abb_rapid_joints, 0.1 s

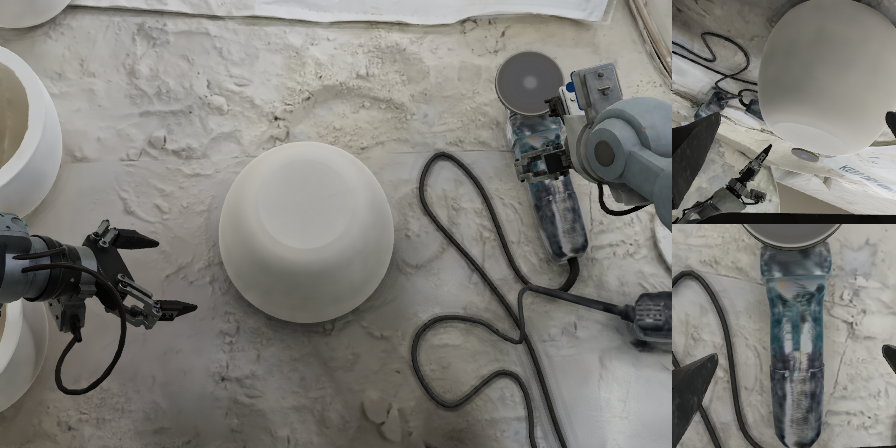R joints -29 30 -36 83 93 -38 25, 458 -389 124, 27 0 -96, 1 -100 1, 101. L joints 15 -38 50 -82 134 -22 -46, 410 104 211, -5 -69 -72, 90 29 -34, 101. Camera 91 -2 1461, 26 -7 -96, -25 -97 0
T_ROB_R: MoveAbsJ [-29.5,30.1,-36.4,82.8,93.0,-38.4,25.2], vmax, fine, tool0;
T_ROB_R: g_MoveTo 101.4;
T_ROB_L: MoveAbsJ [14.9,-37.7,50.1,-81.9,133.7,-22.2,-46.3], vmax, fine, tool0;
T_ROB_L: g_MoveTo 101.4;

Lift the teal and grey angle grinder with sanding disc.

T_ROB_R: MoveAbsJ [-29.6,35.9,-37.5,73.2,90.3,-36.5,21.4], vmax, fine, tool0;
